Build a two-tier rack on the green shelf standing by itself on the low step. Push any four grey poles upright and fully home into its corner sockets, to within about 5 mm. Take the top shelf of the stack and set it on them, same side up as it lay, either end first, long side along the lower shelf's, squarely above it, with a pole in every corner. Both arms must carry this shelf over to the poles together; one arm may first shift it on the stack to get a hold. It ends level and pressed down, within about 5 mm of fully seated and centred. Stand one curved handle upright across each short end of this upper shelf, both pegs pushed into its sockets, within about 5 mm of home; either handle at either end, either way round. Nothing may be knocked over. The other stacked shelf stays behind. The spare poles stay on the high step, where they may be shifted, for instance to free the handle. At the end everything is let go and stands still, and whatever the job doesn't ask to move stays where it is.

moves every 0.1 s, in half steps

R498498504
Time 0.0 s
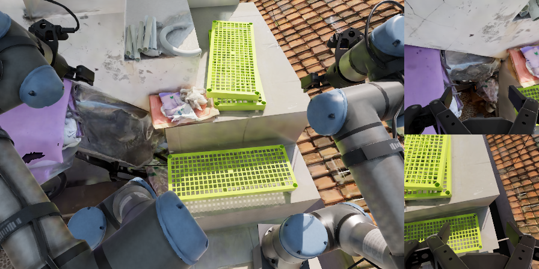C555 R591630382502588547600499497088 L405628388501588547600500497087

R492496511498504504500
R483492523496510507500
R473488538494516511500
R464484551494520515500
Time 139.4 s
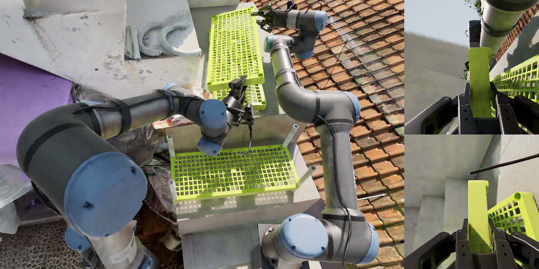C555 R562654532420525555527596495032 L541654420545493589527596494032

R519500472496492503490 L506500476502504501490
R520492470499492502490 L506500476
R522494471499492502490 L506500476501504503490
R520492470499490502490 L508498477501504503490
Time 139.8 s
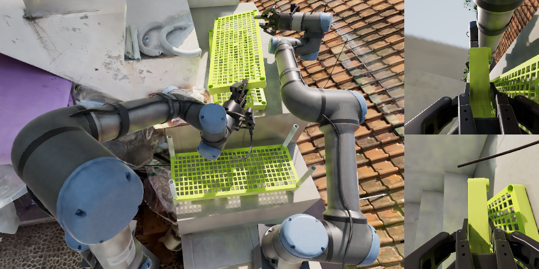C555 R565655527417525550526596494032 L543654416547493588526596494032

R517492477499494502490 L505498482
R517492477499494502490 L505500482502504501490
R518490475499494502490 L502500483
R522490471499492502490 L504500480502504501490
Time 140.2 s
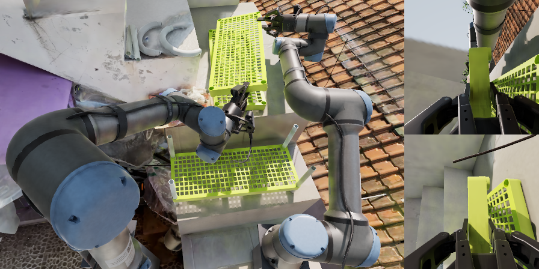C555 R569656522414525545525597493032 L543655413549493587525597494032

R522492471499492502490 L506498480501504503490
R522492471498492504490 L504498480501506503490
R521490473500492504490 L503500481
R521490473500492504490 L503500481502504501490
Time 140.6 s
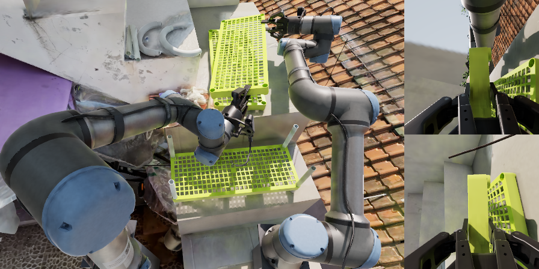C555 R572656517412524541523597493032 L544655409552493585523597494032

R515490481 L502500488
R515490481 L502498488502504501490
R517490480500496500490 L501498489502506501490
R525488475 L503498486502506501490
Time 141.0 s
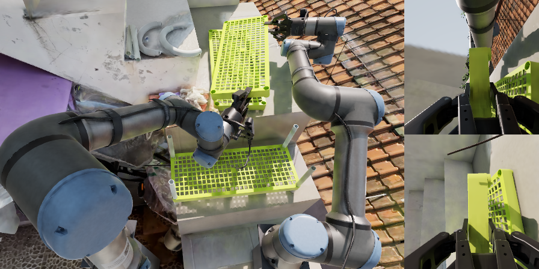C555 R575656515411523539523597493032 L545655407554493584522597494032

R527488474499494502490 L500500487502506501490
R526488473 L503500486
R523490474498494504490 L500498487502506501490
R523490474 L502498488
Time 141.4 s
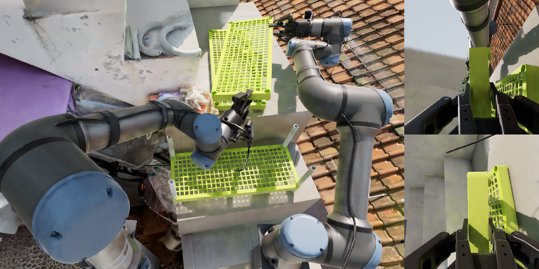C555 R580656510410523536522597492032 L545656404557493582521597493032

R517488480 L500498491502504501490
R519488481502498501490 L502498492500504500490
R520486479501496503490 L499498493500506500490
R525488475 L497498492500506500490
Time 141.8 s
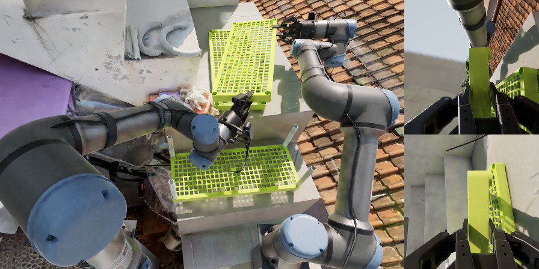C555 R584656507409522534521597492032 L546656402560493580521598493032

R525486475 L497500492502506501490
R524486476502498501490 L499500493502506501490
R526486477501496503490 L499498493502506501490
R524488476 L499498493502506501490
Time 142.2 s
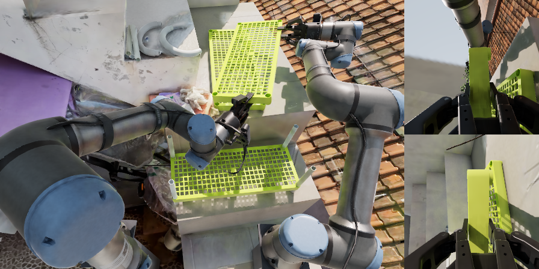C555 R588656503408522533521598492032 L546656401563493577520598492032

R516488482 L498498495
R518488482 L499498497501504498490
R519488481 L499498497501504498490
R526488477 L499498497501506498490
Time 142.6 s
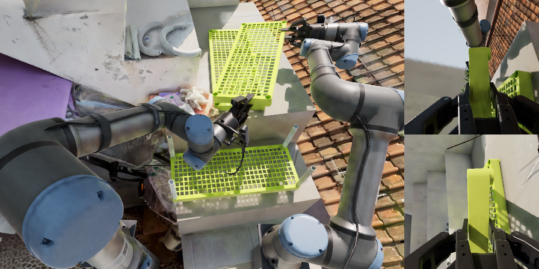C555 R592656500408522532520598492032 L546657399566493575520598492032

R524488476499498502490 L497498496503506499490
R526486477 L498498499503506499490
R526486477 L496496498503506499490
R526488477 L498496499500506500490
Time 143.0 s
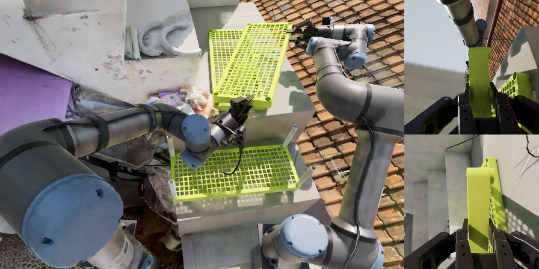C555 R597656496408521532520598491032 L546657398569493572519598492032

R516488483 L498496499
R518488482 L500498500500504500490
R518486482 L499498502503506499490
R524486476 L497498501503508499490
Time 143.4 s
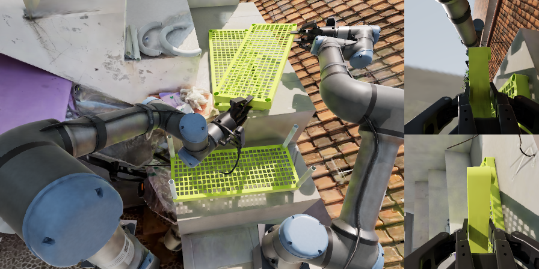C555 R601655493408521532520598491032 L546657398572493569518598491032

R524488476 L497498501501506498490
R524488476499500502490 L497496501501506498490
R523488478 L498496504501506498490
R523486478 L496496503503506499490
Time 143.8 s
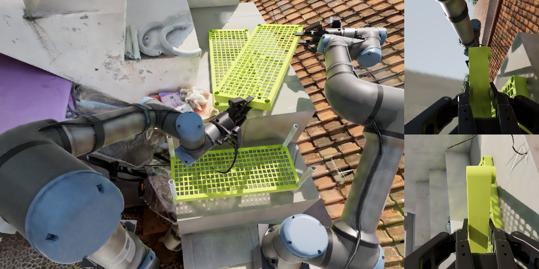C555 R606655489408521532519598490032 L546658397575492566518598490032

R515488485 L499496502
R515488485 L498496504501504498490
R517488484500502500490 L498496504501506498490
R523488478 L497498505501508498490
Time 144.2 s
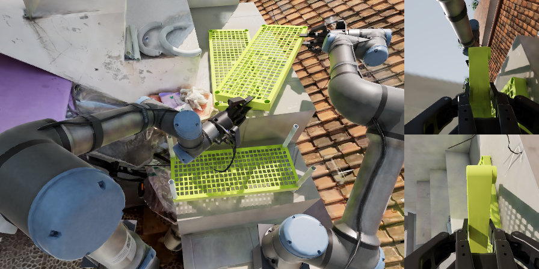C555 R609655487408521532519598490032 L546658397577492564519598490032

R524488476 L498500504501506498490
R524490476 L500500504501506498490
R524488476 L500498504501506498490
R523488478501502498490 L499498506501508498490
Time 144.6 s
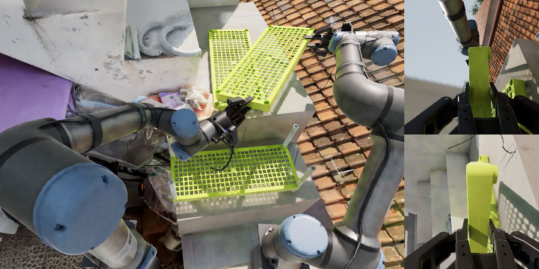C555 R614654483408521532519598490032 L546658397580491560519598489032

R516488483 L497498505501506498490
R516490482 L499500506501506498490
R517490480 L500500504501506498490
R522488475498500499490 L499500506501508498490
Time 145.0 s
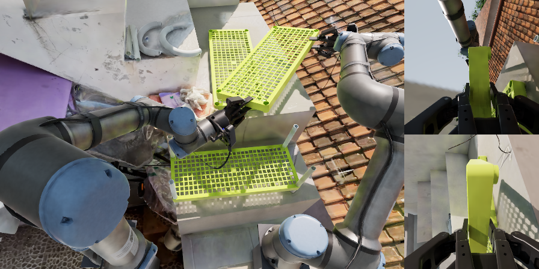C555 R618654480408522533519598489032 L545658397582491556519598488032

R521488477 L499498506501508498490
R521488477 L501500507501508498490
R522490475 L501498507501508498490
R522490475500502500490 L501498507501508498490
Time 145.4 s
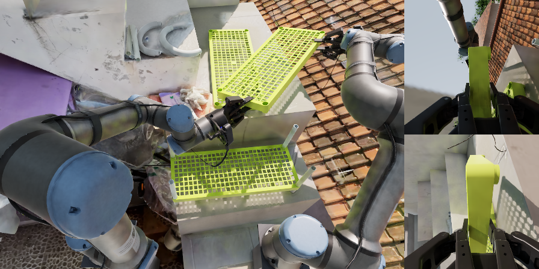C555 R622654476408522533519597488032 L546659398585490552519597487032

R513490484 L499496506
R513490484 L501498507501504498490
R515490481 L501498507501506498490
R522490475498500499490 L502500510502508496490
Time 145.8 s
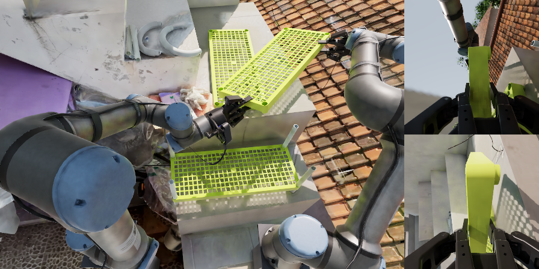C555 R626653473409522534519597487032 L546659398587490548519597486032

R519490476 L502498510502508496490
R516490479 L503498508502506496490
R513492480 L501498507501506498490
R512490481499500497490 L501496507
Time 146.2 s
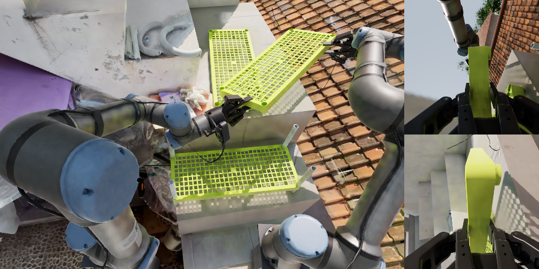C555 R629653469409523534519597486032 L546660399589488545520597486032

R511490483 L501496507501504498490
R510490485 L502496505501504498490
R509494487 L501498507
R505498491 L502502505
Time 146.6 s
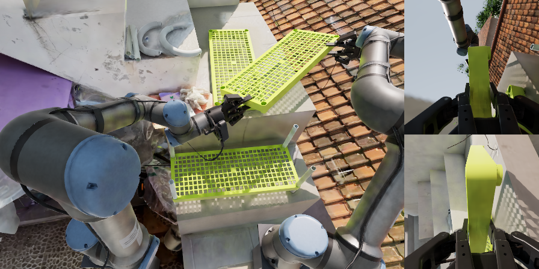C555 R631652467409524534520597486032 L546660400590488542520597485032

R500504496 L500506504
R496508498 L501508503
R496510498 L501508503
R496508498 L501508503
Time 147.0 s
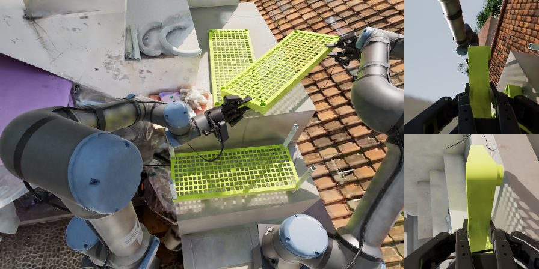C555 R632654467409524534520597486032 L546662400590488542520597485032

R496508498 L501506503
R496508500 L499506502
R496508500 L499504502
R496508500 L499504502
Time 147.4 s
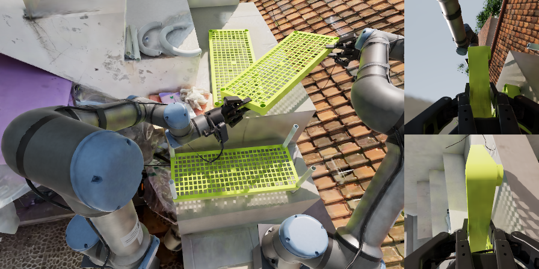C555 R632655467409524534520597486032 L546663400590488542520597485032

R496508498 L501504503
R496508498 L501504503
R496508498 L501504503
R496508500 L501504503
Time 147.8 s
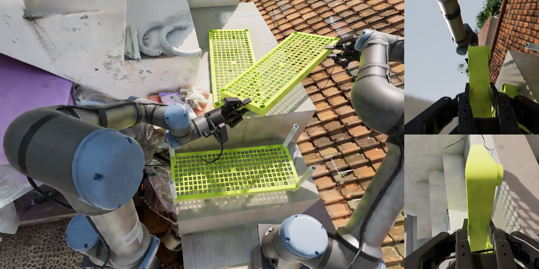C555 R632656466409524534520597487032 L546664400590488542520597485032

R496508500 L501504503
R496510500 L499504502
R496510500 L499502502
R496510500 L499502502
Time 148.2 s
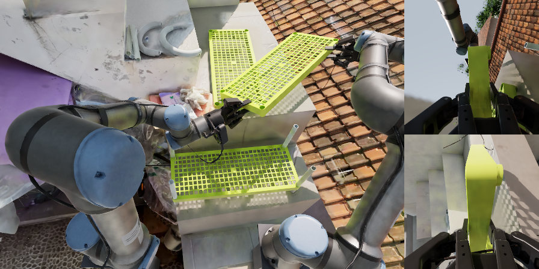C555 R632657466409524534520597487032 L546665400590488542520597485032

R497510501 L501504503
R497508501
R497506501
R496504498
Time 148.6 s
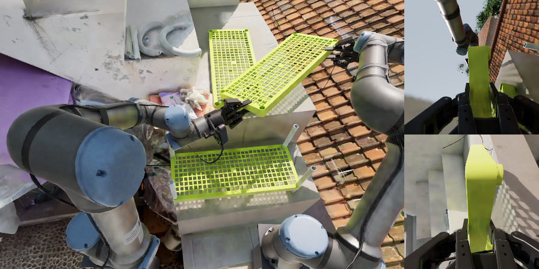C555 R632657467409524534520597486032 L546666400590488542520597485032

R496504498
R496504498
R496502500
R496502500
R496502500
R496502500
R496502500 L499500502500502500528
R496502500 L499500502500502500528
R496502498 L499500502500502500528
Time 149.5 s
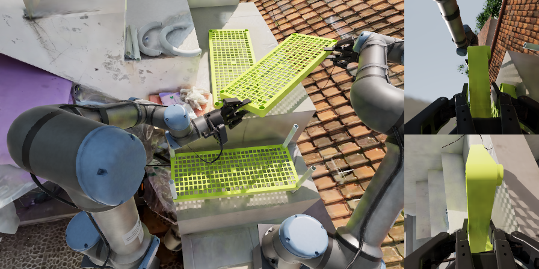C555 R631658467409524534520597486032 L546666400590488541520597485045

L502498501500500500521
L502498501500500500509
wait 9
L492502498
L485502494
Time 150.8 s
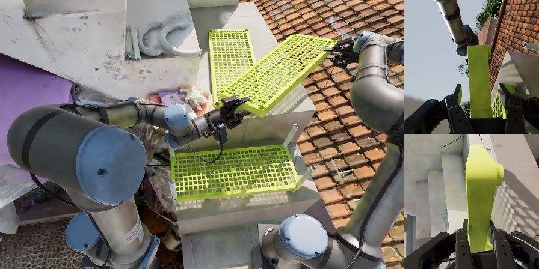C555 R631658466409524534520597486032 L545666400590488541520597485060

L480502492
L484500492
L486500493
L489500492
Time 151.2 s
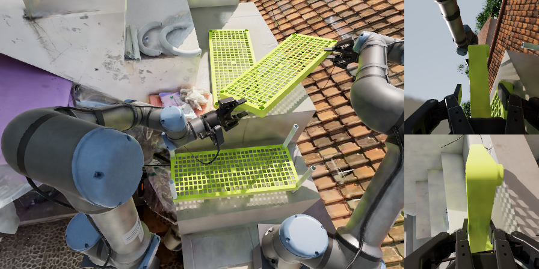C555 R631658466409524534520597486032 L543666399590488541520597485060

L488500493
L489502494
L489500494
L492500494
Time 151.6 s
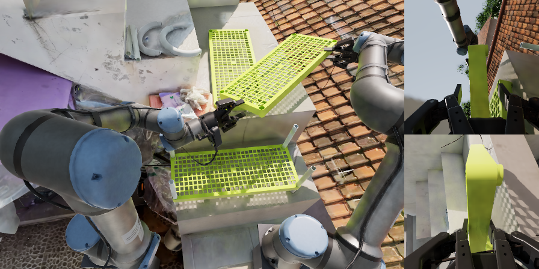C555 R631658466409524534520597486032 L541666398590488541520597485060

L491500495
L493500496
L493500496
L494500495
